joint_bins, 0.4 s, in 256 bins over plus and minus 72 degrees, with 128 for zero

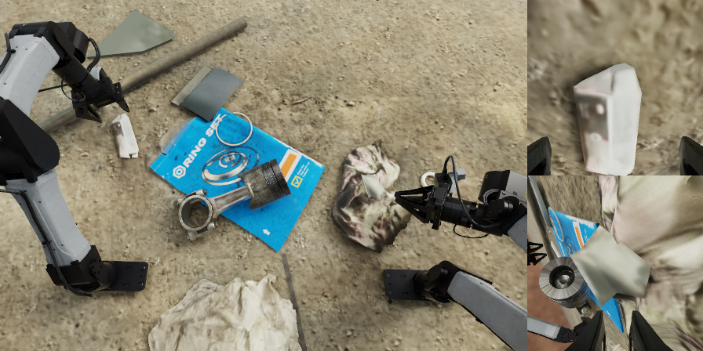R joints -23 69 27 -43 -58 18, 204 -331 95, 37 76 -53, -42 -38 -83, 18. L joints 8 138 124 -82 3 -17, 437 448 66, -11 -7 -99, 41 -91 2, 79. Camera 61 0 725, 29 1 -96, 3 -100 -1

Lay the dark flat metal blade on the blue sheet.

167 128 152 98 156 150 62 128 128 128 128 128 128 205
